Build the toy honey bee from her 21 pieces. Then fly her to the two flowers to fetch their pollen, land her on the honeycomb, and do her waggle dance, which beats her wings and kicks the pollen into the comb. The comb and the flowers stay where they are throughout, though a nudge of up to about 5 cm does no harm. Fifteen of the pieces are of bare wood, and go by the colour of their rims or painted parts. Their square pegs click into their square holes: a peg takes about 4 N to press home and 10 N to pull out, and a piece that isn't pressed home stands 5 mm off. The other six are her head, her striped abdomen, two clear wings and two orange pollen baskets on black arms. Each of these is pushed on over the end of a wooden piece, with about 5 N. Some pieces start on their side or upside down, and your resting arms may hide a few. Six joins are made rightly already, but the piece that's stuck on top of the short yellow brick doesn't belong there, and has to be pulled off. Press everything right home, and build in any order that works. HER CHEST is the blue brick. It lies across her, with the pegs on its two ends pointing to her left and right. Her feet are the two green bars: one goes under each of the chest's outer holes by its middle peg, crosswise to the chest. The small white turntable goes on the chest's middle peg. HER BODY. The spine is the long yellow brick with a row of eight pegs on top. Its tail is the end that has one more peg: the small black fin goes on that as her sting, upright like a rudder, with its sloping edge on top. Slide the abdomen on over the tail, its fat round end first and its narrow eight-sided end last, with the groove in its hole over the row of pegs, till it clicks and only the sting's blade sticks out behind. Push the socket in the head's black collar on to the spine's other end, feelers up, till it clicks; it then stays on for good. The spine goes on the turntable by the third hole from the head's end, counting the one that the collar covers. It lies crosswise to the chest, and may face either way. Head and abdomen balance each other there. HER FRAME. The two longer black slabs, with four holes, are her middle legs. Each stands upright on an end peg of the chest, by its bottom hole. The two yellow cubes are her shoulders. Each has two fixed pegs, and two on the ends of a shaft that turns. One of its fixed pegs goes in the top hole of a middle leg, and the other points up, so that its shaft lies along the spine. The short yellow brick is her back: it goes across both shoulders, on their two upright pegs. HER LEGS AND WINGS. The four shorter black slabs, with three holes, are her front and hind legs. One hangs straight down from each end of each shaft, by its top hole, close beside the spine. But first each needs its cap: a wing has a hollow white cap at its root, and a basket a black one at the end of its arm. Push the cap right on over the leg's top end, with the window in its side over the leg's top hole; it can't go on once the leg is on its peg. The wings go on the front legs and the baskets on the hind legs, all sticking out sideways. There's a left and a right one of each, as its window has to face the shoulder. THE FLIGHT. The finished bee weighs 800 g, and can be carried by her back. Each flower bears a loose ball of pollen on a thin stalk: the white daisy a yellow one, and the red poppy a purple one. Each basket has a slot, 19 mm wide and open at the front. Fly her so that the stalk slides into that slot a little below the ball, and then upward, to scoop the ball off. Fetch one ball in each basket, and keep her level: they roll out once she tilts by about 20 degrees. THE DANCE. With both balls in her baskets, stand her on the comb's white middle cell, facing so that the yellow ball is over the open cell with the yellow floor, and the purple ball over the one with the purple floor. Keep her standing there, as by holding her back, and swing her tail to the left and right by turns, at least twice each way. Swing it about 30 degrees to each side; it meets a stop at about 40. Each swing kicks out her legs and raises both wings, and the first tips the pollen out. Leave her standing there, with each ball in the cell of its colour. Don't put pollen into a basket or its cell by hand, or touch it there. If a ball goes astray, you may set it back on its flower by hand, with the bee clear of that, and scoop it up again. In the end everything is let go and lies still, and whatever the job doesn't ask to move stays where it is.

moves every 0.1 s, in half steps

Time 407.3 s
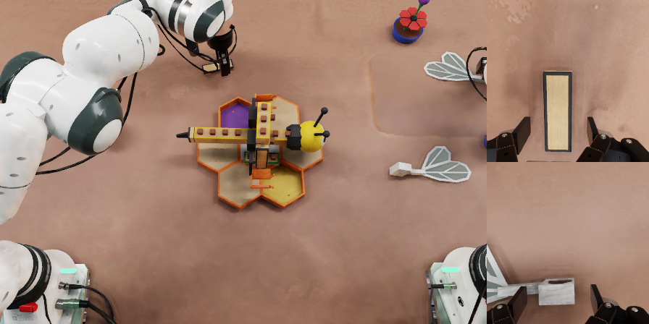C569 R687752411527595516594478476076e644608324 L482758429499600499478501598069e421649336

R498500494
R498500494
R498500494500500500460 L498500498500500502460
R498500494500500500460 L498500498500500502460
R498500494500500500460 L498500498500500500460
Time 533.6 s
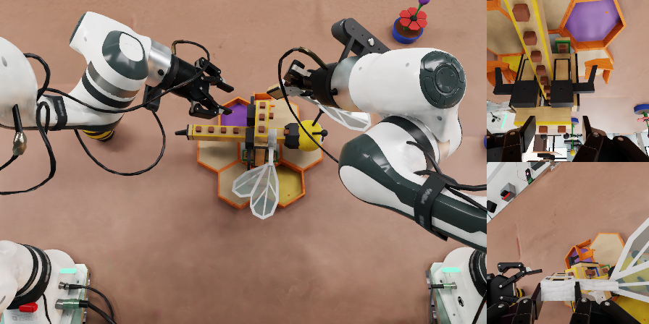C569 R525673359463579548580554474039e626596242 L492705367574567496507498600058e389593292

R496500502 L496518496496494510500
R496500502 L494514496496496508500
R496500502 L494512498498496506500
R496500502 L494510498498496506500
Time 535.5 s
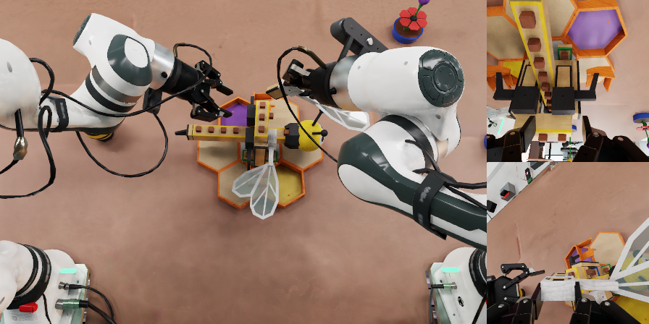C569 R525673359462579548580554473039e625596243 L492707367571570497505500600058e389593292

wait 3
L514514500
L528528500500502502500
L538538500
L548544502
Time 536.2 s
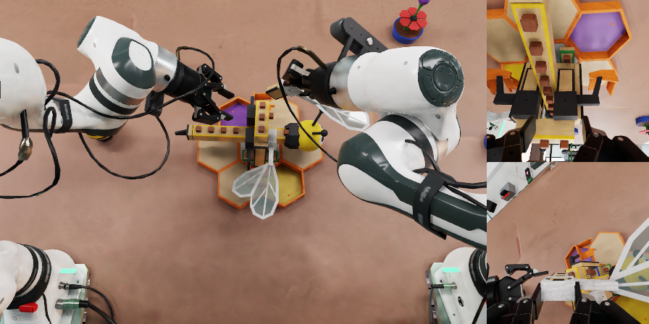C569 R525673359462579548580554473039e625595243 L492710366570571496505500600058e390594293

L552540506
L552534510
L548526512
L542520512504500494500
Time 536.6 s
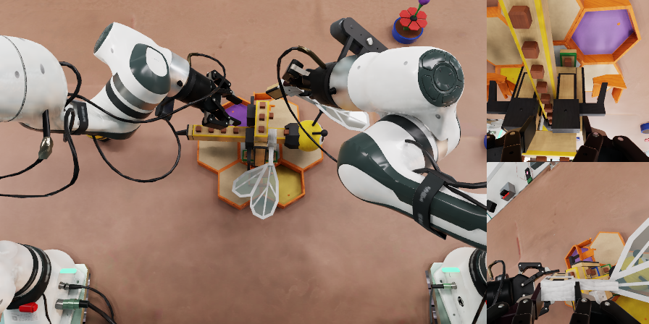C569 R525673359462579548580554473039e625595243 L497716365568573495506501600058e396596297

L538514510504500494500
L534512510504500494500
L532508510504500494500
L532508510504498494500
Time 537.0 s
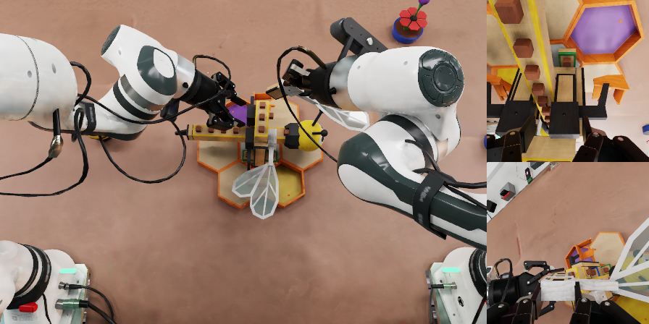C569 R525673359462579548580554473039e625595243 L499718365568573495506501600058e398597298

L532510508504498494500
L530508508504498494500
L526506508504500494500
L522502508504500494500
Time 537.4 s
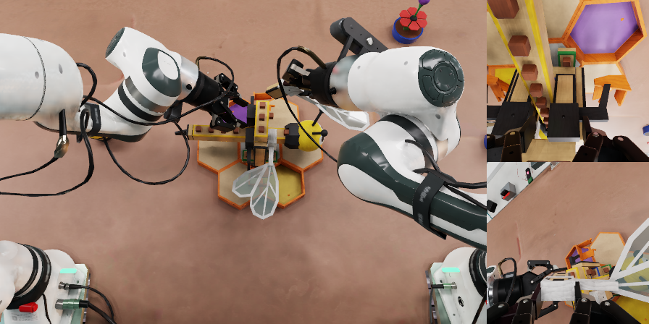C569 R525673359462579548580554473039e625595243 L501719365568573495506501600058e399598299

L520500508504500492500
L518498508504498492500
L518498508502498494500
L516500506
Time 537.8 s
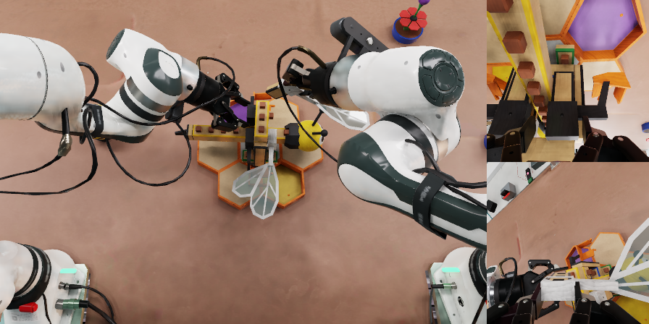C569 R525673359462579548580554474039e625595243 L502719366570572496506500600058e400598299

L512500506
L506500506
hold
hold
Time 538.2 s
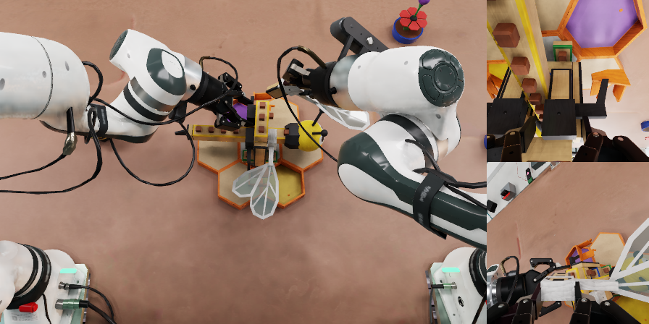C569 R525673359462579548580554474039e625595243 L504719366570571496505500600058e401599300

hold
L496498500
hold
hold
hold
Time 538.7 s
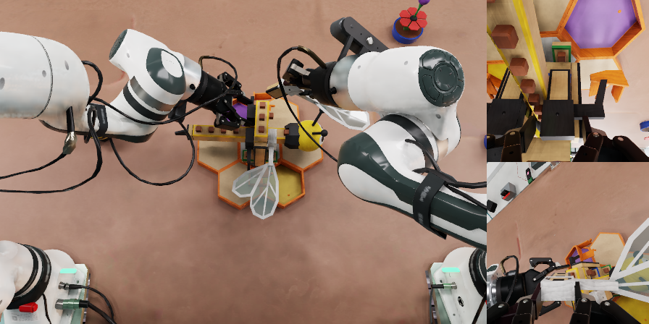C569 R525673359462579548580554474039e625595243 L503719367570571496505500600058e401599300

L500498496
L500498496
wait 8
L498498498500502500460
L498498498500502500460
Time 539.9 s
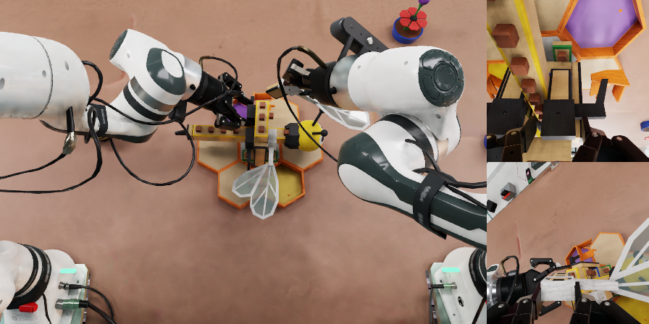C569 R525673359462579548580554474039e625595243 L504719366570571496505500600048e401599300

L498498498500502500460
L498498498500500500460
L498498498500500500461
L498498498500500500461
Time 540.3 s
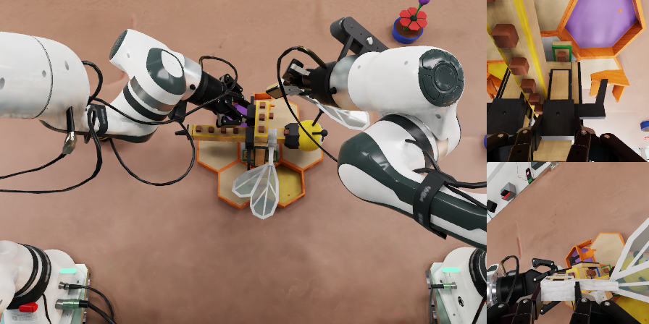C569 R525673359462579548580554474039e626595243 L503719366570571496505500600039e401599300

L498498498500500500461
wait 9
R500486504502484496490
R502472508506470490490
R502470512506458486490
R500478512504452484490
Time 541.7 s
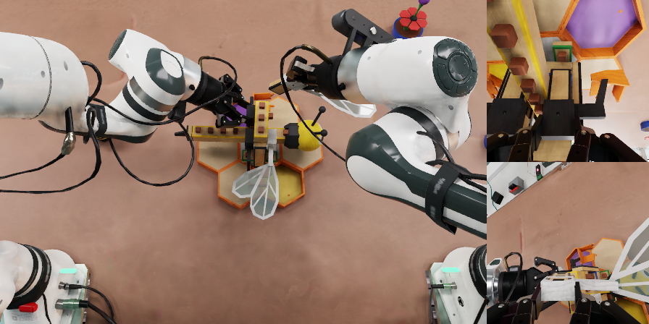C569 R527669360460579547585551486039e629595244 L503719366570571496505500600039e400599300

R494490512504450482490
R488496514502448482490
R484504516502446482490
R482506516502446484490
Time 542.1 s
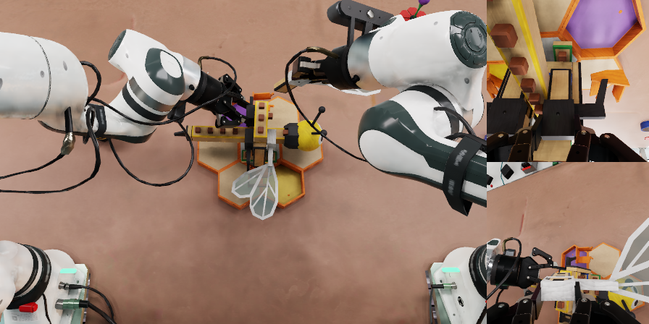C569 R528669362457581540590543510039e633592249 L503719366570571496505500600039e400599300

R482510518502446484490
R482514516502446484490
R482518516504446484490
R482520516504446484490
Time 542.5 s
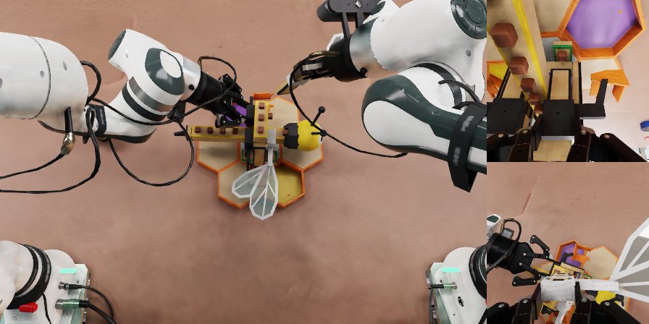C569 R529672364455584531588534534039e634591257 L503719366570571496505500600039e400599300

R482524516504446484490
R482526518504446484490
R484532518504446484490
R484536520504446484490
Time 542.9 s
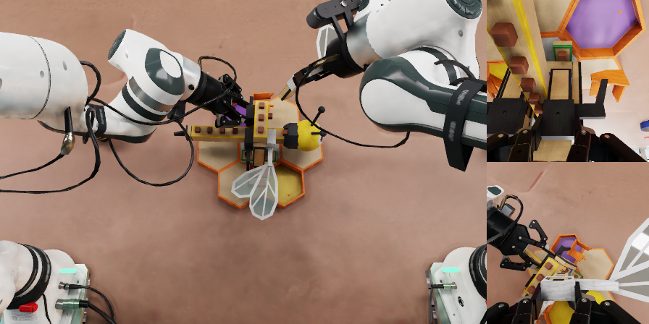C569 R530677366456587523579525557039e633590264 L503719366570571496505500600039e400599300

R484542520504448484490
R482544520504448484490
R482550520504448484490
R482552520504446484490
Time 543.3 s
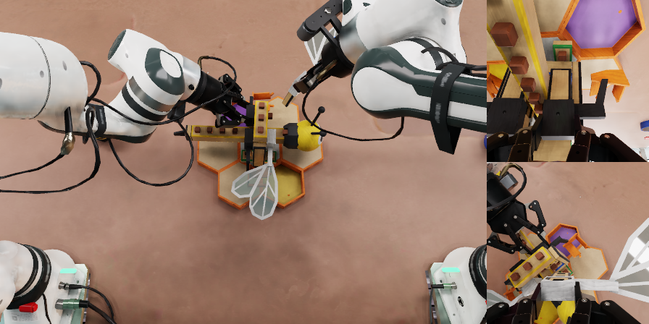C569 R531686368460590516564515576039e630589272 L503719366570571496505500600039e400599300

R484558520504446484490
R484562520504446484490
R484568522504446486490
R484572522504446486490
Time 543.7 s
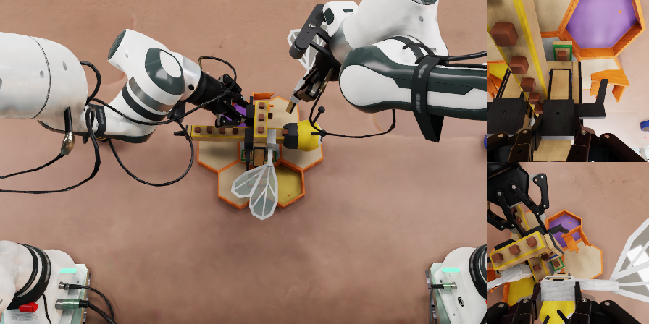C569 R532696369465593510543507590039e626590280 L503719366570571496505500600039e400599300

R486578522504448486490
R484584522504448486490
R482558520502462490490
R478560520502466492490
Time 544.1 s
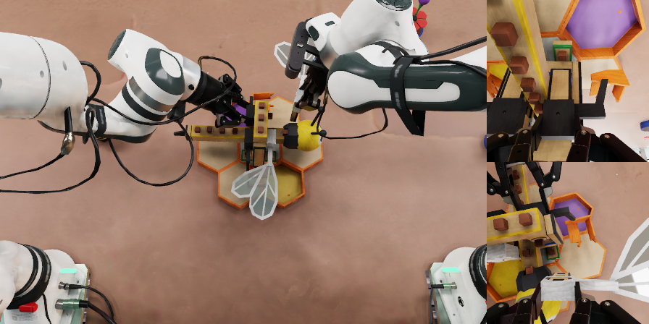C569 R533709371472596504522502598039e622592289 L503719366570571496505500600039e400599300

R476558520504468494490
R476550518504472496490
R464542506502478498490
R456528496502484500490
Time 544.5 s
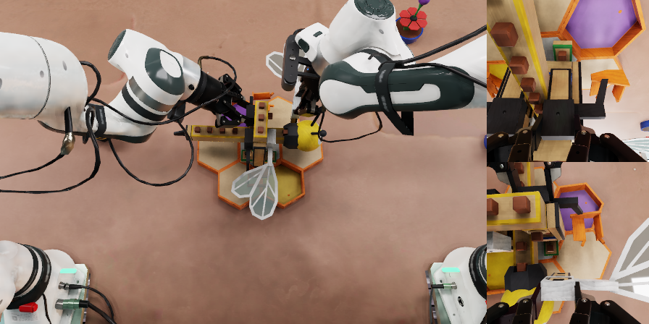C569 R532718371475597502510500600039e619595295 L503719366570571496505500600039e400599300

R452516492502488502490
R452504490500492502490
R458498492
R460494494
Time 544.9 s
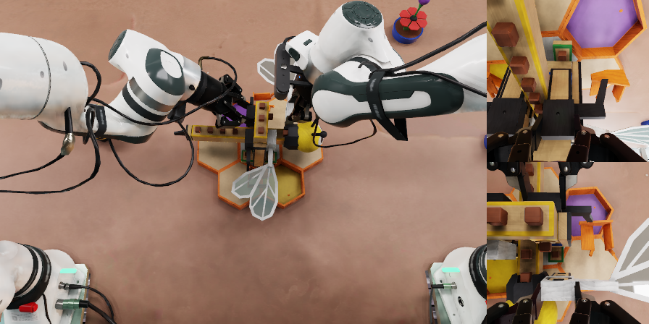C569 R528720368476597502505499600039e617595297 L503719366570571496506500600039e400599300

R462494494
R462494492 L498500504
R462496490 L498500506
R460496488 L498500506
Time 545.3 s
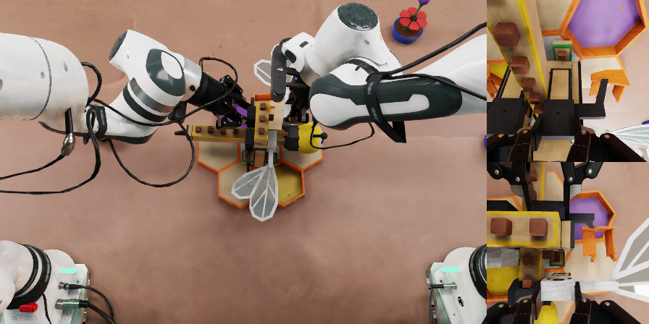C569 R526719367476597502504499600039e617596296 L504719365570571496506500600039e400599300

R464496492 L498500506
R470498494 L498500508
R474498498 L498500508
R476498498 L498500508
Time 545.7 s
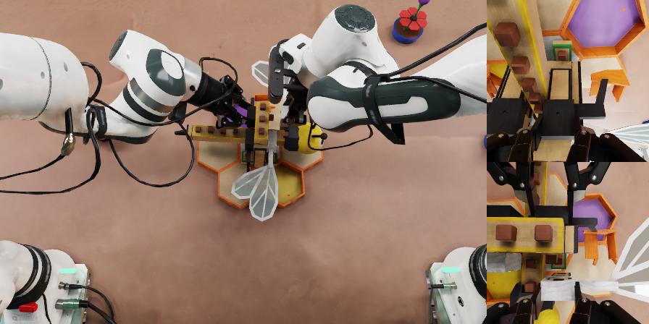C569 R525719366476597502504499600039e616596296 L504719365570571496506500600039e400599300

R476498498 L498500506
R476498500 L498500506
R480498500 L498500506
R486498504 L498500506
